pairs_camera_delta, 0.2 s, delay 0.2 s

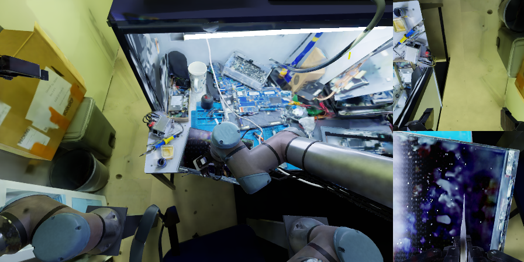R 88 141 730, 2 43 90, -8 90 -43, 9. L -415 -138 422, 5 -7 100, -100 -5 5, 88. Camera 748, -2 -43 -90

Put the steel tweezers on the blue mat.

R: position x=-1 y=-14 z=-27 rotation rx=+0.2 ry=-0.2 rz=-0.1 grip=-8
